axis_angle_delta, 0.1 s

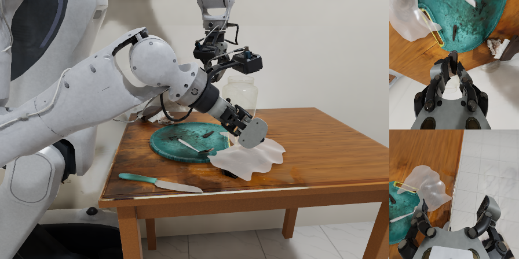R 450 -246 161, 80 12 -59, 15 -99 0, 121. L 431 100 201, 0 1 -100, -86 52 0, 15. Camera 282 -727 364, 10 92 -38, 99 -11 0

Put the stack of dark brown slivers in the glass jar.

left position: 0.2 0.2 0.0; rotation: 0.36 0.74 -0.57 0.1; gripper: 1.1
